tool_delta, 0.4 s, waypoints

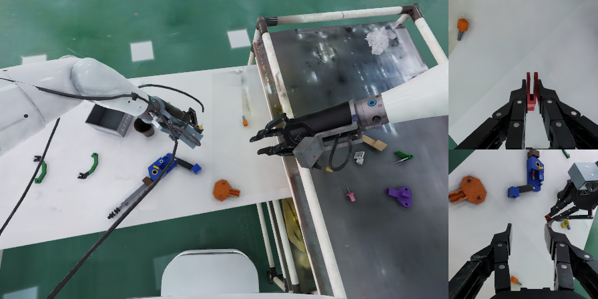R 122 562 202, -72 70 -3, -58 -57 59, 39. L -59 720 308, 40 90 16, -59 39 -71, 12. Camera 809, 5 95 32, 100 -5 0

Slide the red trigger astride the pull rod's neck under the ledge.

R517509505493511576501 L529496477505519423488
